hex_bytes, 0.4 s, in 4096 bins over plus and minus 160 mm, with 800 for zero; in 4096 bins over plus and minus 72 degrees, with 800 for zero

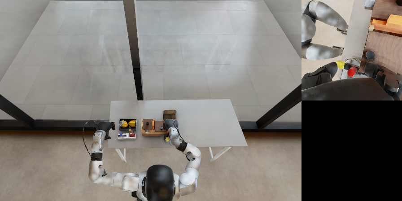R 91 1074 429, -29 92 -26, -22 20 95, 49, tips -23 69 126, -22 127 118, -53 60 56. L -264 1035 407, 17 98 -6, 27 1 96, 48, tips 4 54 129, 5 111 133, 42 40 59. Camera 1204, -1 85 53, 100 1 0

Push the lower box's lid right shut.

7E080686082380580B6978008008008008008008008008008008008008008008006CF800800800800800800800800800
